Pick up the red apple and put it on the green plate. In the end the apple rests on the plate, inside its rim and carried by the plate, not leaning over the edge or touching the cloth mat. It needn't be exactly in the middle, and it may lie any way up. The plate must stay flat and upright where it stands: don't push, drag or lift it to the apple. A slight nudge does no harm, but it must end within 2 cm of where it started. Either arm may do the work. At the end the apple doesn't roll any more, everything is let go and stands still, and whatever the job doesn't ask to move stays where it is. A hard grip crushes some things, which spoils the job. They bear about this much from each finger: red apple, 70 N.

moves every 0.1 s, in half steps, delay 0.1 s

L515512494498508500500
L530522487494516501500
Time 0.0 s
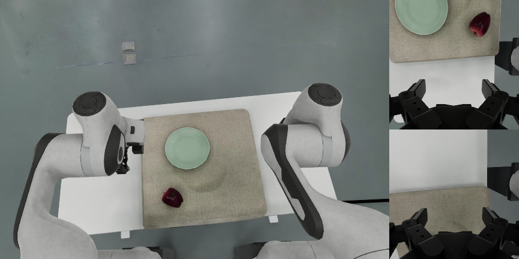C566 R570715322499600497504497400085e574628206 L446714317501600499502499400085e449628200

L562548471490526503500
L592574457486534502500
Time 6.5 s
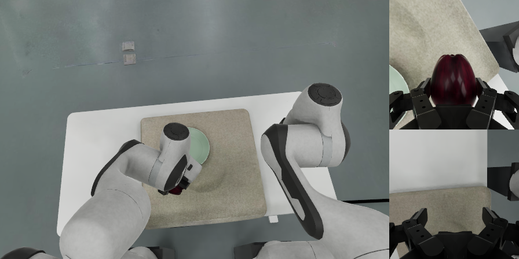C566 R570715322499600497504497400085e574628206 L478753306488597480448477417064e451620229

L546504671492502497490
L549536675488502497490
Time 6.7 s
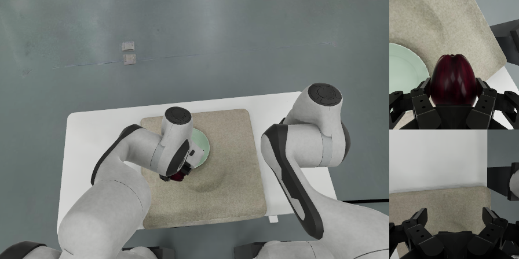C566 R570715322499600497504497400085e574628206 L480746317489598483448480417064e452620234

L545568659488502499490
L541588642488502499490
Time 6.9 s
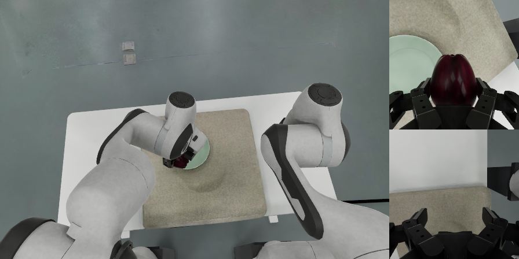C566 R570715322499600497504497400085e574628206 L482746328489598483448480417064e454621244

L536598607488502499490
L531600580492500499490
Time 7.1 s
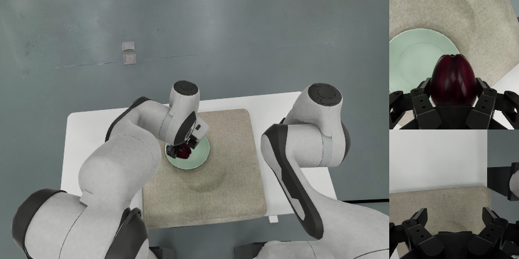C566 R570715322499600497504497400085e574628206 L484750337489598481447478418064e456623255

L524592555
L518582538
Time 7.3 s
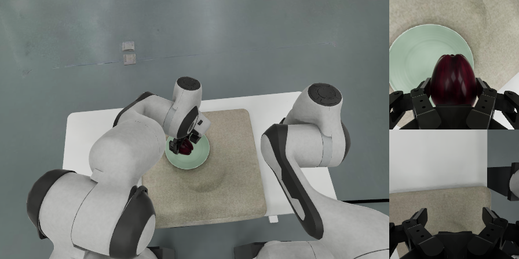C566 R570715322499600497504497400085e574628206 L486756342488597479447476419064e457626264

L513570526
L512560522
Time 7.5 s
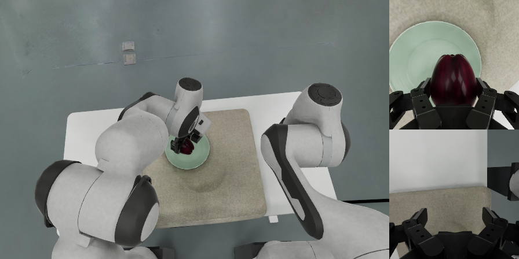C566 R570715322499600497504497400085e574628206 L486760344488597479447476419064e458627268

L512554520
L512550518
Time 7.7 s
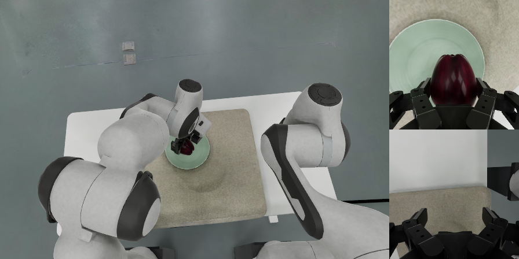C566 R570715322499600497504497400085e574628206 L486763344488597479447476419064e459628270

L512542518
L510538517
